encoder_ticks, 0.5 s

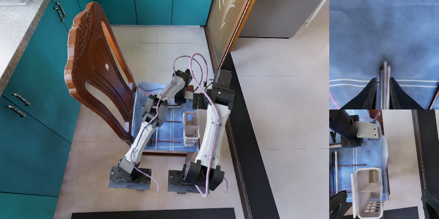R joints -13 75 90 -77 -6 -11, 282 -201 311, 46 -1 -89, -3 -100 0, 90. L joints -29 150 139 -78 1 58, 442 -95 55, 1 -3 -100, -100 -6 -1, 14. Camera -140 -36 970, 50 3 -87, 6 -100 0
1896,2904,3072,1167,1985,1928,90,1722,3756,3634,1157,2060,2703,14

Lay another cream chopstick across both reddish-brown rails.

1896,2904,3072,1167,1985,1928,90,1723,3769,3620,1185,2078,2715,14
